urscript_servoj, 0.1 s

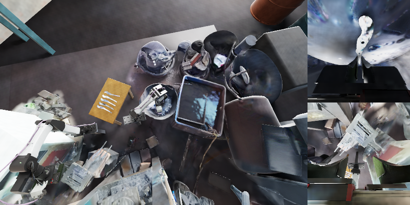R joints -10 86 111 -87 -4 -9, 276 -273 589, 48 -1 -88, -1 -100 0, 87. L joints 116 155 63 3 -4 119, -181 509 22, -6 -2 -100, -5 -100 2, 11. Camera 221 358 1477, -26 7 -96, 24 97 1
servoj([-0.1782, 1.4923, 1.9398, -1.5262, -0.0782, -0.1551]) # right
rq_move(1) # right
servoj([2.0220, 2.6991, 1.0940, 0.0447, -0.0686, 2.0692]) # left
rq_move(223) # left

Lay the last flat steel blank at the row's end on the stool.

rq_move(0) # right
servoj([2.0208, 2.6513, 1.0888, 0.0041, -0.0647, 2.0576]) # left
rq_move(255) # left
